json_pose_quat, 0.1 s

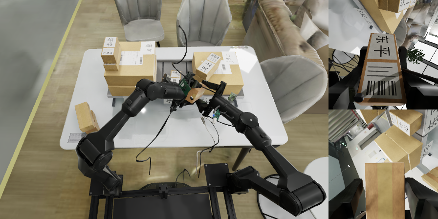R 303 -106 338, 77 62 -16, -47 38 -80, 64. L 268 -72 371, 28 -79 -55, 46 -39 79, 56. Camera -136 49 954, 50 0 -87, -1 -100 -1
{"right": {"position": [0.303, -0.106, 0.338], "rotation": [0.641, -0.552, 0.527, -0.086], "gripper": 0.064}, "left": {"position": [0.268, -0.072, 0.371], "rotation": [0.474, 0.834, 0.283, 0.008], "gripper": 0.056}}

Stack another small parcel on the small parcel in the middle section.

{"right": {"position": [0.299, -0.109, 0.338], "rotation": [0.642, -0.553, 0.524, -0.088], "gripper": 0.084}, "left": {"position": [0.268, -0.072, 0.372], "rotation": [0.476, 0.833, 0.283, 0.010], "gripper": 0.045}}
